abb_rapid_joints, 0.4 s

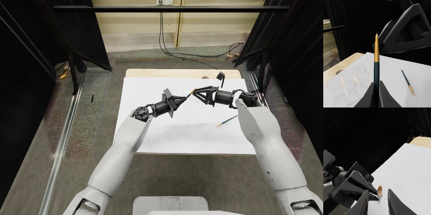R joints -6 -21 11 91 -34 -36 52, 581 -95 233, 35 92 -17, 74 -38 -56, 25. L joints 6 15 -24 -86 15 -4 43, 571 -45 196, 43 -90 -2, -90 -43 0, 6. Torso joints -275. Camera 160 62 819, 51 0 -86, 0 -100 0
T_ROB_R: MoveAbsJ [-5.8,-21.4,10.5,90.6,-33.9,-36.4,52.3], vmax, fine, tool0;
T_ROB_R: g_MoveTo 24.9;
T_ROB_L: MoveAbsJ [6.0,14.8,-24.1,-86.0,14.8,-3.6,42.6], vmax, fine, tool0;
T_ROB_L: g_MoveTo 6.3;
Set_torso [-275.0];

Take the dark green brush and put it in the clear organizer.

T_ROB_R: MoveAbsJ [-6.7,-21.1,11.3,89.7,-34.0,-36.1,51.5], vmax, fine, tool0;
T_ROB_R: g_MoveTo 19.2;
T_ROB_L: MoveAbsJ [5.9,14.8,-24.2,-86.1,14.9,-3.3,42.7], vmax, fine, tool0;
T_ROB_L: g_MoveTo 0.0;
